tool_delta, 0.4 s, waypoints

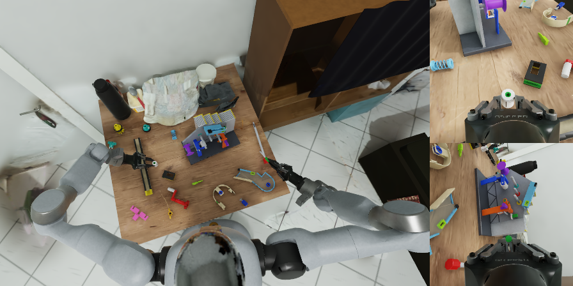R 250 1091 323, -70 26 67, -3 -94 34, 12. L -343 1227 353, 71 70 6, 9 0 -100, 25. Camera 1264, -1 93 36, 100 1 0

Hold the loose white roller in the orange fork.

R500500500500500500488 L567528500504498511475
